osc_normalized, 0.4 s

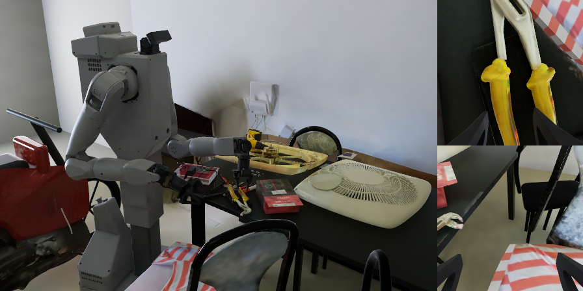R 438 -248 138, 92 -1 -39, -2 -100 -2, 89. L 539 27 66, 6 -33 -94, -92 -39 8, 41. Camera 978 -1608 907, -31 89 -34, 95 33 0

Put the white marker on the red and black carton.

[0.000, 0.000, 0.000, 0.000, 0.000, 0.000, -0.99, -0.007, 0.164, 0.110, 0.185, -0.118, -0.369, 0.06]
